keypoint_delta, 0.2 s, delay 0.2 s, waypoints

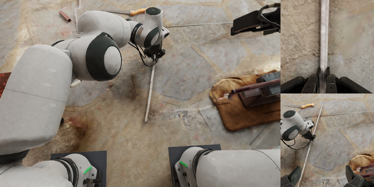R 300 311 301, -3 88 48, 100 1 5, 89. L 123 840 566, 14 99 -5, 98 -15 -15, 14. Camera 861, 3 93 36, 100 -3 0

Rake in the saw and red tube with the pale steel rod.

L498503537556474531587482514
